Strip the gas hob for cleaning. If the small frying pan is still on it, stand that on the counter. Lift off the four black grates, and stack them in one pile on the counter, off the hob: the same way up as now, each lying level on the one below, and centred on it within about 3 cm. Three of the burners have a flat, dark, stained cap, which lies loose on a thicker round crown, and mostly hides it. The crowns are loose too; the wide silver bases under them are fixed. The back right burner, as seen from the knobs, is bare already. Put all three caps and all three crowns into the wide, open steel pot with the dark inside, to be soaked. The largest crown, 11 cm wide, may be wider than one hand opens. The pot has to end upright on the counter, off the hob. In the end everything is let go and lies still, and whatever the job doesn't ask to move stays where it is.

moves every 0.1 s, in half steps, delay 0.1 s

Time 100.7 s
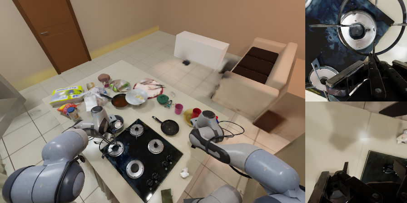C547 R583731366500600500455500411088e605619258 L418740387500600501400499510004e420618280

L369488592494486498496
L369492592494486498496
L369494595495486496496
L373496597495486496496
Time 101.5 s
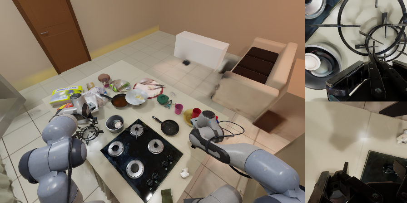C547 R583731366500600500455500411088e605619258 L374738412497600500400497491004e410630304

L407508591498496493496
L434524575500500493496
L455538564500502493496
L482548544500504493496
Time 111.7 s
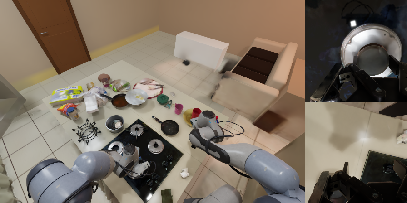C547 R583731366500600500455500411088e605619258 L472773335501600500421501439063e432618275

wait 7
L498488499
L498476499
L496442505
L496410509
L477396548502498501490
L459394582503494500490
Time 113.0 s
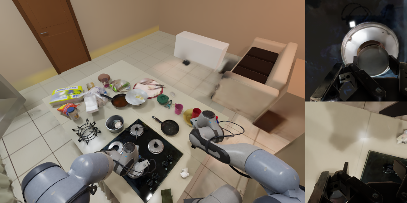C547 R583731366500600500455500411088e605619258 L471768336501600498422499438063e431617271

L438418616503488500490
L423446640500484497490
L418470653498482499490
L417486661496482499490
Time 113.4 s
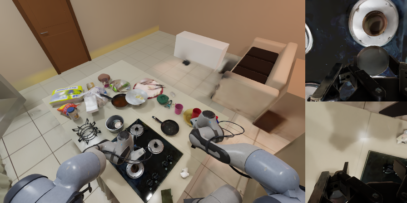C547 R583731366500600500455500411088e605619258 L462754352501600502427502432063e428616266

L425496664494480501490
L428500666493480500490
L429500669494480501490
L428500671494478501490
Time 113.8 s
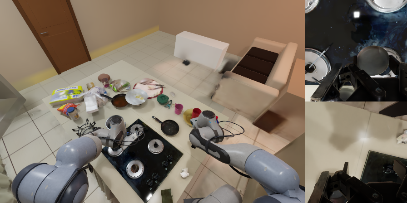C547 R583731366500600500455500411088e605619258 L449751375501600502435502424063e425618279

L426500672494478501490
L426502672494478501490
L426508672496480502490
L428512671496482502490
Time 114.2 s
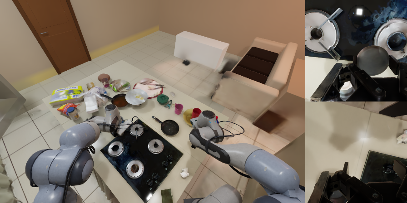C547 R583731366500600500455500411088e605619258 L438749396502600501443502418063e423623294

L435518657496486502490
L443522643495490504490
L460536617495496504490
L474548595
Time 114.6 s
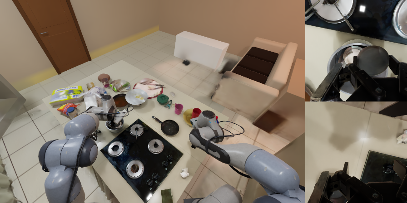C547 R583731366500600500455500411088e605619258 L426749418502600501451502413063e420632309

L491568566
L502582541
L509580522
L512572514
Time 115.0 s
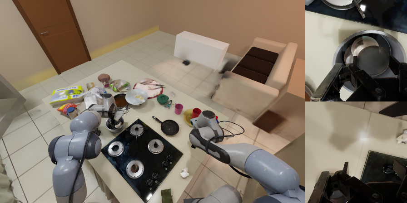C547 R583731366500600500455500411088e605619258 L423758428502600499453500412063e418642320

L513556512
L514542511
L513526512
L512514511502504504490
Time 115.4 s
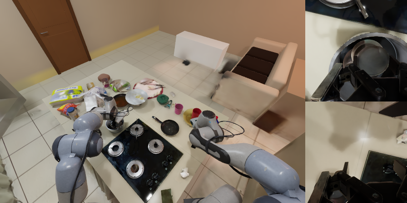C547 R583731366500600500455500411088e605619258 L424766429503600498452500412063e418646323

L509510512
L509508512
L508508509
L508508509
L508508509502502504514
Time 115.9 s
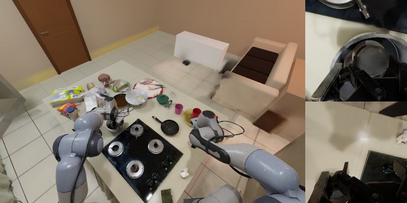C547 R583731366500600500455500411088e605619258 L424766429503600499452500412063e419646324

L504508508502500504508
L499506504500498503508
L496504502
L497502500
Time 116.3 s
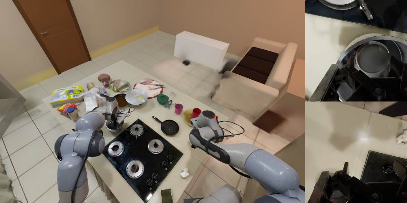C547 R583731366500600500455500411088e605619258 L425767430501600499450500413072e420647324

hold
hold
hold
hold
